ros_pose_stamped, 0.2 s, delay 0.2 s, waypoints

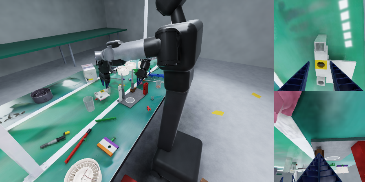R 320 -91 46, 6 57 -82, -99 13 2, 0. L 520 128 86, 12 -4 -99, -96 26 -13, 47. Camera -163 769 644, 41 -72 -56, -87 -50 0
right_pose: {position: {x: 0.3196, y: -0.0912, z: 0.0463}, orientation: {x: -0.626, y: 0.720, z: 0.203, w: 0.220}}
right_gripper: {position: 0.0000}
left_pose: {position: {x: 0.5195, y: 0.1283, z: 0.0856}, orientation: {x: -0.604, y: 0.794, z: -0.053, w: 0.036}}
left_gripper: {position: 0.0475}

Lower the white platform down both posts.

right_pose: {position: {x: 0.3200, y: -0.0914, z: 0.0463}, orientation: {x: -0.630, y: 0.717, z: 0.203, w: 0.221}}
left_pose: {position: {x: 0.5199, y: 0.1270, z: 0.0636}, orientation: {x: -0.604, y: 0.794, z: -0.055, w: 0.031}}
